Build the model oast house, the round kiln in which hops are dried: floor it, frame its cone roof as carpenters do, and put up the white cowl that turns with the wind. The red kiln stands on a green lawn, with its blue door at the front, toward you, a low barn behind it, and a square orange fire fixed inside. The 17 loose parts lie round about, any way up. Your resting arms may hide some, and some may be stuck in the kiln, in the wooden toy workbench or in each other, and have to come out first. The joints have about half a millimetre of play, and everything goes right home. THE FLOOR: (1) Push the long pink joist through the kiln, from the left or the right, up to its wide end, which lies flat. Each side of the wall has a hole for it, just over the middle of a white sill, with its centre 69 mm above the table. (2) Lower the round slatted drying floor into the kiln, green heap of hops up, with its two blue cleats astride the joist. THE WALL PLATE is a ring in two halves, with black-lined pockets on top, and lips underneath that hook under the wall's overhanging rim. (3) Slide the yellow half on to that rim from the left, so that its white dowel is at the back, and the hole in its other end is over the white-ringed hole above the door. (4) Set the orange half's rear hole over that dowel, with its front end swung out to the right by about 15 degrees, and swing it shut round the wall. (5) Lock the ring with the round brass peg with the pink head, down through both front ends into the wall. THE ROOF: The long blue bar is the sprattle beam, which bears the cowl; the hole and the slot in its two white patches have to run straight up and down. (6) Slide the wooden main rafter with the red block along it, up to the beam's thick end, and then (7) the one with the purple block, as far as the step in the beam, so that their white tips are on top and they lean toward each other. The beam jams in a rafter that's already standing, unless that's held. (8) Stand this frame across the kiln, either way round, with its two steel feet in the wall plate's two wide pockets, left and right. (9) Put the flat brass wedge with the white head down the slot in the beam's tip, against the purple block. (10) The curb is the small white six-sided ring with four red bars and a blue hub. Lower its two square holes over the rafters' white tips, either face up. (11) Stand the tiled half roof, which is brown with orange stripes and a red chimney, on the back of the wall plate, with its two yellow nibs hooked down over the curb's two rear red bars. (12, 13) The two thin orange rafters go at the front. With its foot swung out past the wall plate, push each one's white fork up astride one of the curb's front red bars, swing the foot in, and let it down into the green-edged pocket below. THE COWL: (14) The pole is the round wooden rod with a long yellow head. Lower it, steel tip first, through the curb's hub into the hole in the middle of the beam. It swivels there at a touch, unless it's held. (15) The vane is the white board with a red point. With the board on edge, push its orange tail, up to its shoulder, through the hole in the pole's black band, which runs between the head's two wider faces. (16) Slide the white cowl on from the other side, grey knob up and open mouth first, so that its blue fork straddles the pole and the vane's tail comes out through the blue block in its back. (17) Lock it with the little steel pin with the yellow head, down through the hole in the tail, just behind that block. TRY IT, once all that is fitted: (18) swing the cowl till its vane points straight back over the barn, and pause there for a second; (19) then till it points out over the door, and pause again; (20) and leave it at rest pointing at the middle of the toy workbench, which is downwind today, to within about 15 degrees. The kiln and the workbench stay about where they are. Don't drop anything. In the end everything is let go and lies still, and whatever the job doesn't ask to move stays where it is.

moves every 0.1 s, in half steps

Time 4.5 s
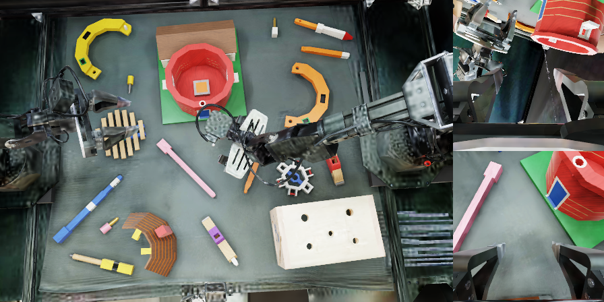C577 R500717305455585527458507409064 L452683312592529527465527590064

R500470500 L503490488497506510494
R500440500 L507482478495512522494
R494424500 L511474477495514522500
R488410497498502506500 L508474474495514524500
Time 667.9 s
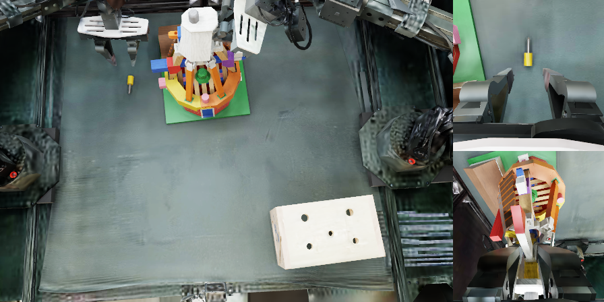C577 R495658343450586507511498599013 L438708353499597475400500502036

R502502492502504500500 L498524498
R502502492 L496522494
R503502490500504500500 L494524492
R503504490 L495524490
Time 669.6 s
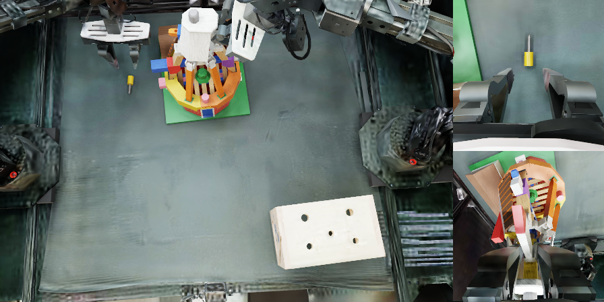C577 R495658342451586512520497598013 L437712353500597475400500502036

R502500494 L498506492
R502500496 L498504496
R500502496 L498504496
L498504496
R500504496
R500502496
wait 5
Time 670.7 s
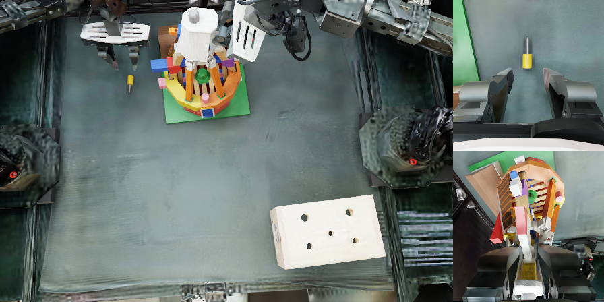C577 R495659342451587512520497598013 L437713352499597475400500502036

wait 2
L500518496
L500530492
L502528492
L500526492
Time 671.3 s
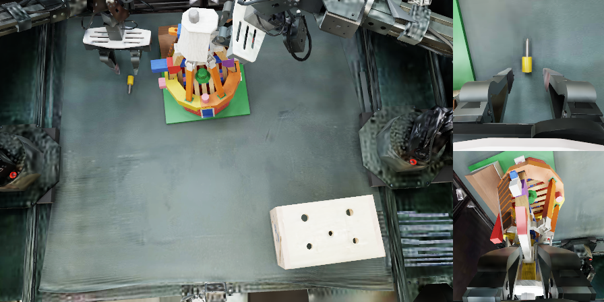C577 R495659342451587512520497598013 L437717351499597475400499502036

L500524494
L500522494
L502520494
L502514496
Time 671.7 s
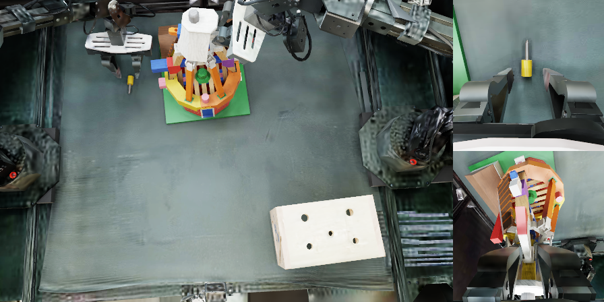C577 R495659342451587512520497598013 L437721350499597475400499502036

L502514494
L500514496
L500516496
L500512496
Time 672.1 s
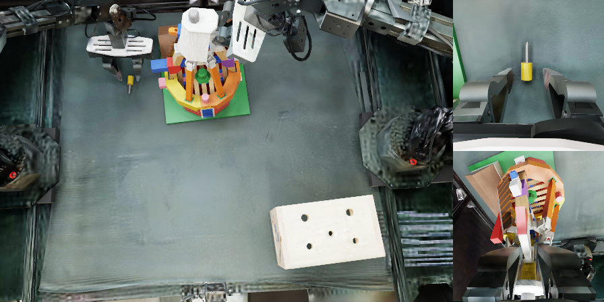C577 R495659342451586512520497598013 L437723350499597475400499502036

L502506498
hold
hold
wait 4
L500498500500500498463
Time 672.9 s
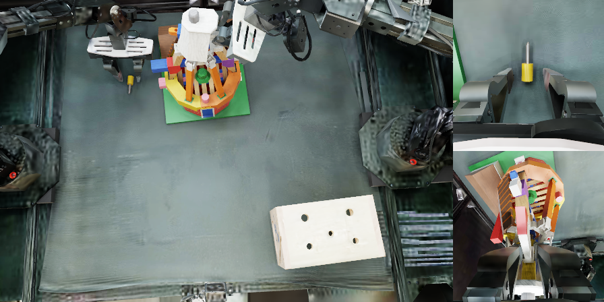C577 R495659342451586512520497598013 L437724349499597474400500502030

L500498500500500498463
L500498502502500500477
L500498502500500500487
L500498502500500500487
L500498502502500500487
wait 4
L500484502
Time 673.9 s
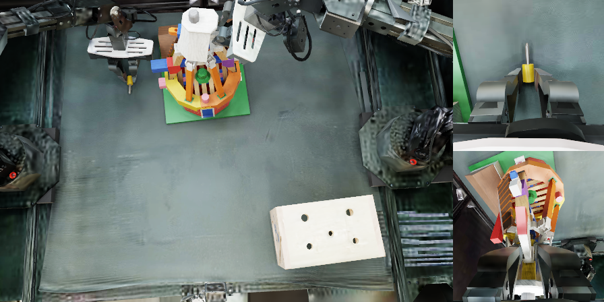C577 R495659342451586512520497598013 L437724349499597475400500503013

L500468502
L500458502
L502452504
L506440506
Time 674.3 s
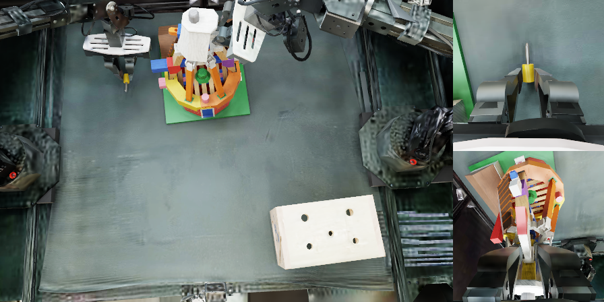C577 R495659342451586512520497598013 L436718348498597474400499503013

L506430508
L508448508
L508470508
L506486506
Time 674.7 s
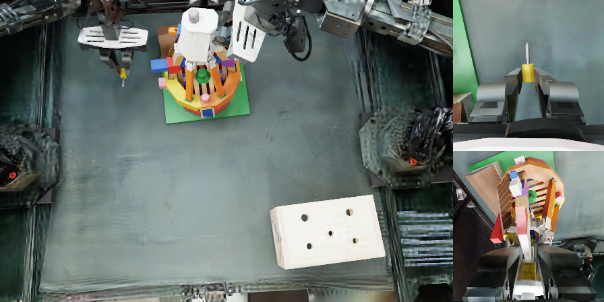C577 R495659342451586512520497598013 L436712348498597474400499503013

L506490506
L508490506
L506492506
L506492506
L506492508
L506492506
L506492508
L508492508
L508492508
L506492508
L506492508
L508450504500504492490
L512406501499510486490
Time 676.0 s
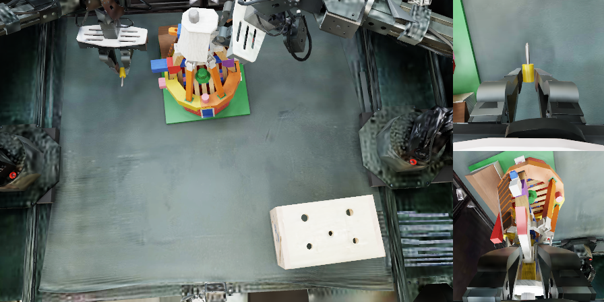C577 R495659342451586512520497598013 L436708348499596474400500505013

L520384495499518476490
L525386491500524470490
L527404490502526466490
L529416492502526464490
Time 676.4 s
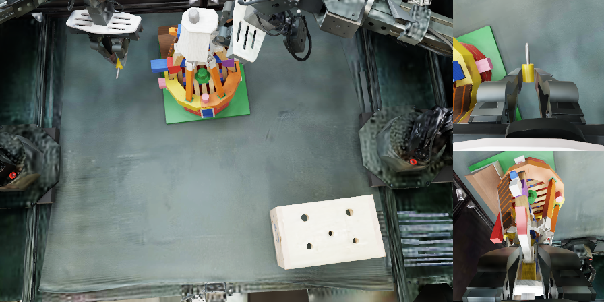C577 R495659342451586512520497598013 L440691345511596472404517521013

L528428494502526464490
L530434494504526464490
L530438496506526464490
L530442494506526464490
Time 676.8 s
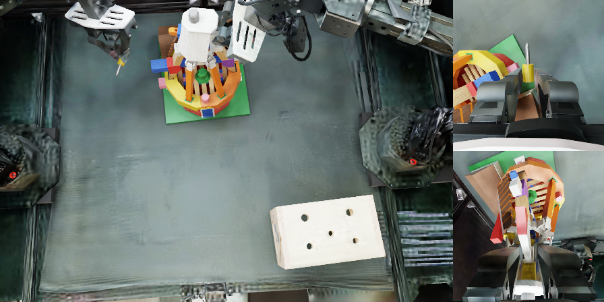C577 R495659342451586512520497598013 L444682342522593471412532536013

L530444496508524462490
L532446498508524462490
L532448498510524463490
L532450500510524463490
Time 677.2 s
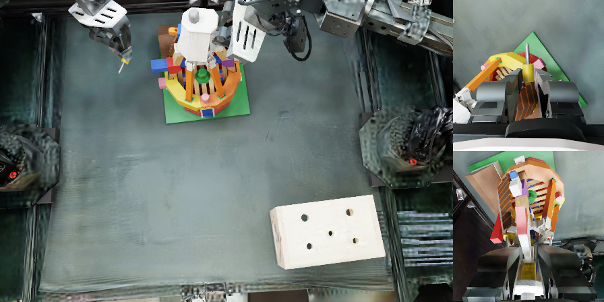C577 R495659342451586512520497598013 L449674339537588469431548553013

L532448500512522461490
L532450502514522461490
L530450502514520463490
L530452502514520463490
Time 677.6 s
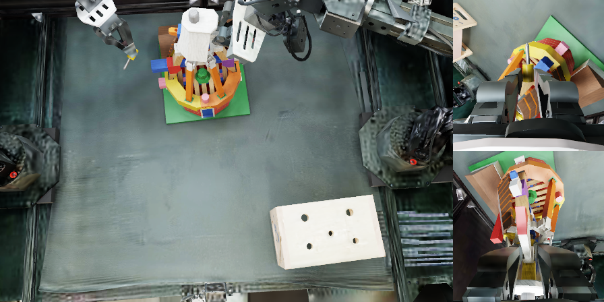C577 R495659342451586512520497598013 L455666338551581469452556567013

L530454502516520463490
L530454504516518461490
L528454504518516463490
L528456504518516463490
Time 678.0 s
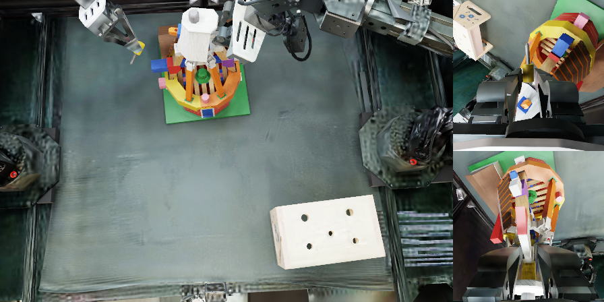C577 R495659342451586512520497598013 L459659337563572471474556579013

L526456506518514463490
L526454506520514463490
L526454508520512463490
L525454510522512463490
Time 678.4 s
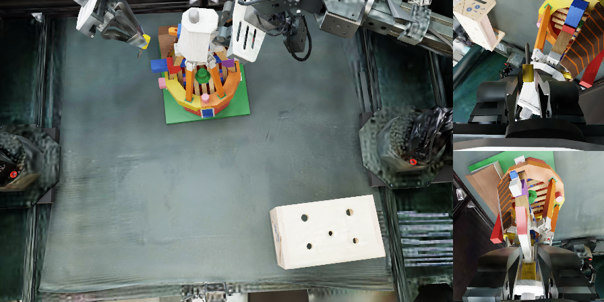C577 R495659342451586512520497598013 L464652337574561472494548588013

L523454513522508461490
L523454515524508463490
L521454517524506463490
L521454517526504463490
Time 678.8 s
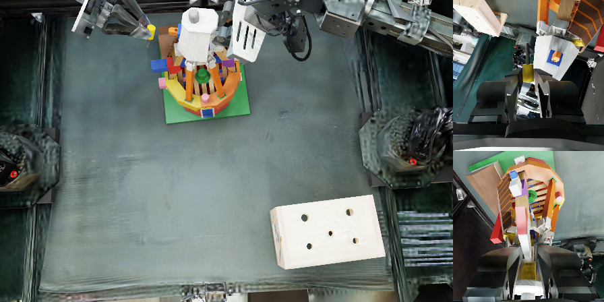C577 R495659342451586512520497598013 L468645338584549475509532594013

L519456521526502463490
L517456525526500465490
L514460529528496466490
L514464531528494468490
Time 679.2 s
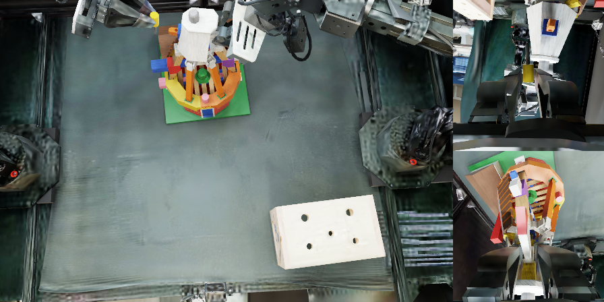C577 R495659342451586512520497598013 L470639340592536482515511598013

L514486533524492473490
L514504533517492479490
L517520525507492486490
L519522515500494492490
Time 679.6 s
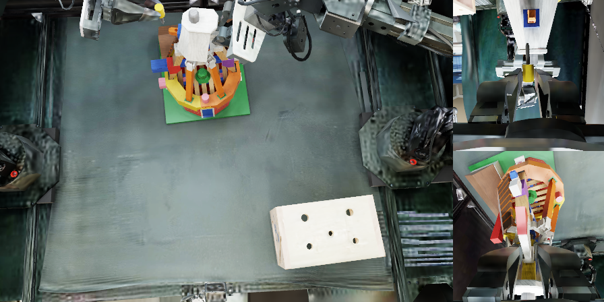C577 R495659342451586512520497598013 L472639344595528488513497599013

L519520509
L516512505
L514510505
L514512507
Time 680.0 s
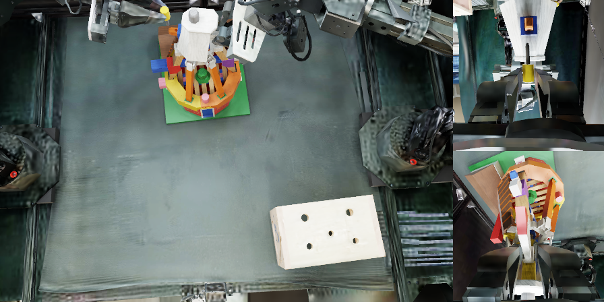C577 R495659342451586512520497598013 L474642344596527490511497599013

L516512503
L516514505
L516514503
L512510505
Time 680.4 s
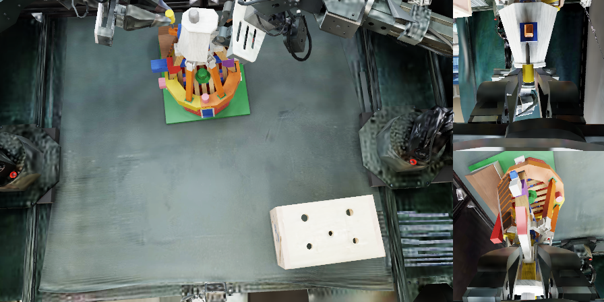C577 R495659342451586512520497598013 L476644344596527490512497599013

L508504504
L506502504
L506502506
L504500504
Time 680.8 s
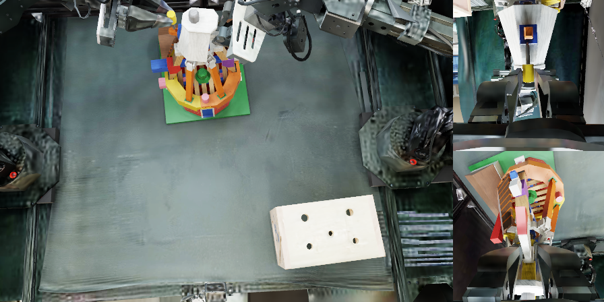C577 R495659342451586512520497598013 L477645344596526490511498599013

L504500502
L502500504
L502500504
hold
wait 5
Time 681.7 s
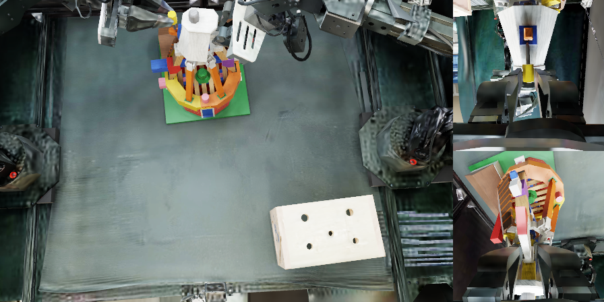C577 R495659342451586512520497598013 L477645344596526489512499599013

hold
L500498500
L500500500502500502490
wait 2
L500500500
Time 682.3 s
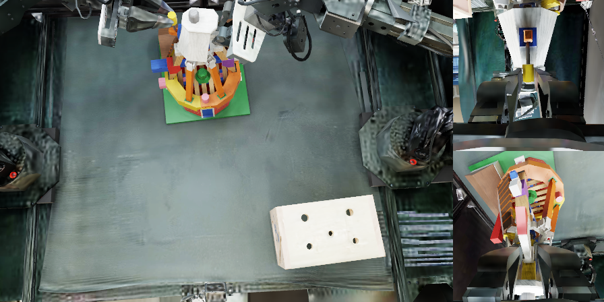C577 R495659342451586512520497598013 L477646344596527489512498599013

L500502500
L500504502
L500506502
L500508500
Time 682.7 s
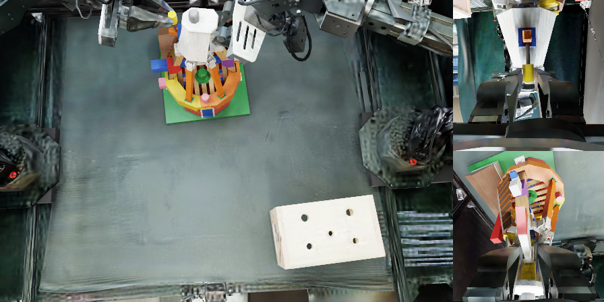C577 R495659342451586512520497598013 L477646345596527490511498599013

L500512498
L500516498
L498516500
L498516500
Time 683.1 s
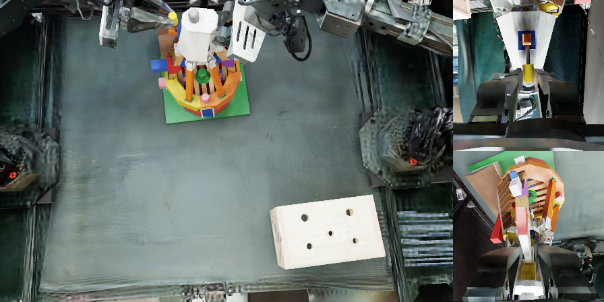C577 R495659342451586512520497598013 L477647345596527490511497599013

L498516498
L500512498
L500510500
L500506498
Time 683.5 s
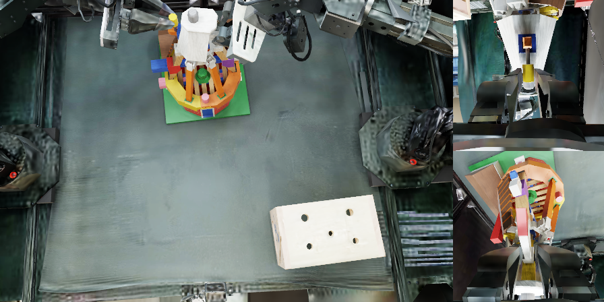C577 R495659342451586512520497598013 L477648345596527490511498599013

L498506498
L498506498
L498506498
L498506498
L498506498
L498506498
L498506498
L498506498
L498506498
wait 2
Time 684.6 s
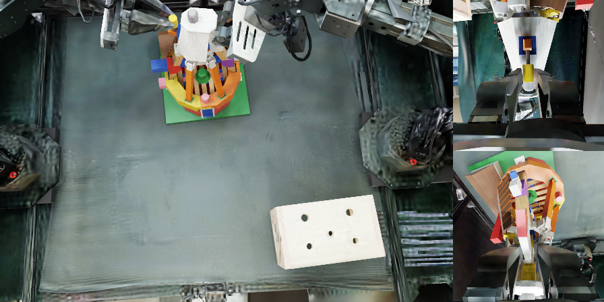C577 R495659342451586512520497598013 L477648345596527490511498599013

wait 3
L500504500
L500506500
L500512500
L500512500
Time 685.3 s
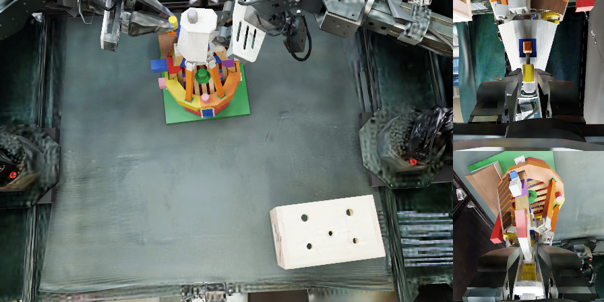C577 R495659342451586512520497598013 L477649344596527489512498599013

L502514500
L502514502
L500516502
L500514502
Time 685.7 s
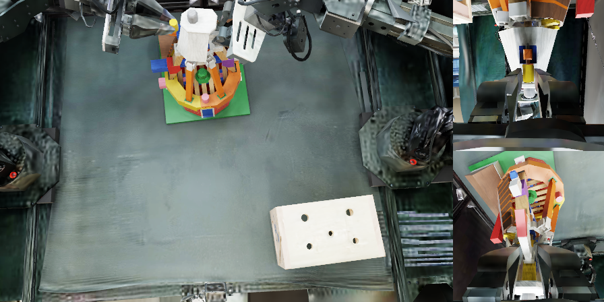C577 R495659342451586512520497598013 L477651344596527489512498599013

L502508502
L500508502
L500508502
L500508502
L500510502
L500508500
L500508500
L500508502
L500508502
L500508502
L500506500
L500508502
L500506500
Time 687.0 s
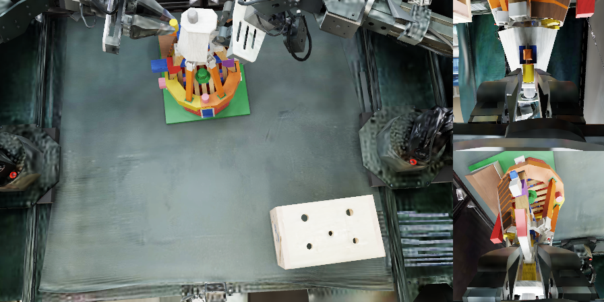C577 R495659342451586512520497598013 L477651344596526489512498599013

R500500500500500500512 L500502500
R500500500500500502512 L500498500
R500500500500500500507 L500500500500500500514
L500500502500500500511
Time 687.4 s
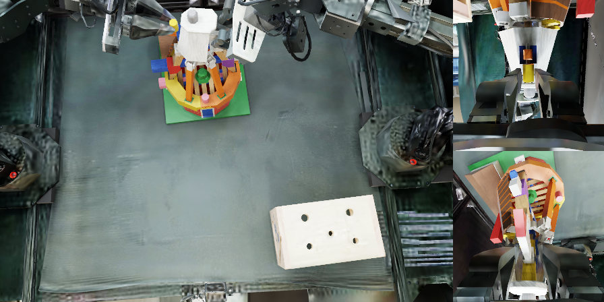C577 R495659342451586512520497598024 L477651344596526489512498599018

L502500502500500500508
L502500500
hold
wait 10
R508484498 L484494503
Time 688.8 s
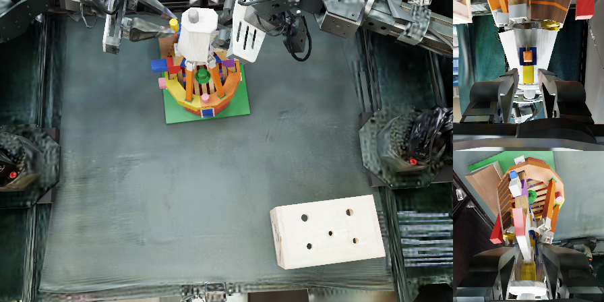C577 R495659341451587512520497598024 L477652344596527489512498599022

R516468495 L466490504
R528448494 L446476505502500498500
R537434492 L432470506502500498500
R528432494508486496500 L452456467504510500500
